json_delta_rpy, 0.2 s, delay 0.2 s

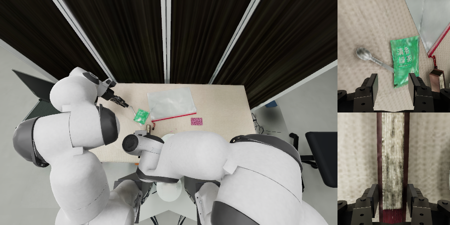R 249 152 44, -1 -3 -100, 3 -100 3, 32. L 538 322 87, -24 -62 -75, -28 -69 66, 36. Camera 197 10 866, 36 1 -93, 3 -100 0

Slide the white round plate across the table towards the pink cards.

{"right": {"position": {"x": -0.6, "y": -0.1, "z": -2.9}, "rotation": {"roll": 0.1, "pitch": -0.2, "yaw": -0.1}, "grip": 0.15}, "left": {"position": {"x": 0.5, "y": 0.3, "z": 0.3}, "rotation": {"roll": -0.1, "pitch": 0.0, "yaw": 0.1}}}
